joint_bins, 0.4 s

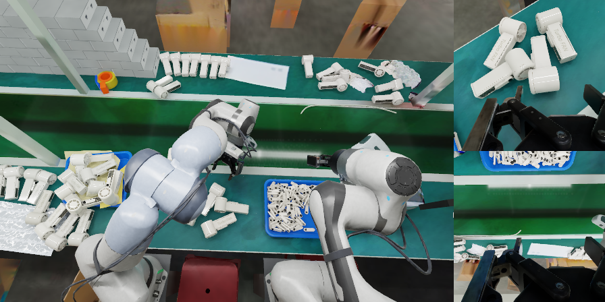R joints -1 -63 -8 -159 -4 127 -7, 355 -340 405, 50 2 -86, -2 100 1, 88. L joints -42 39 11 -89 -10 84 8, 401 -2 108, -61 32 -73, 56 82 -11, 85. Camera 11 -21 1114, 45 0 -89, 3 -100 2

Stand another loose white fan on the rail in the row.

128 128 128 128 128 128 128 255 129 143 128 145 125 115 119 247
